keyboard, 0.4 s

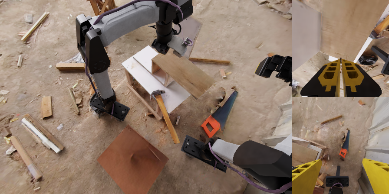R 425 394 235, 20 88 42, 90 1 -44, 94. L 73 489 438, 12 98 16, -49 20 -85, 2. Camera 692, -2 92 39, 100 3 0

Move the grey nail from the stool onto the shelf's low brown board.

L> d2 f14 s1 e1 x2
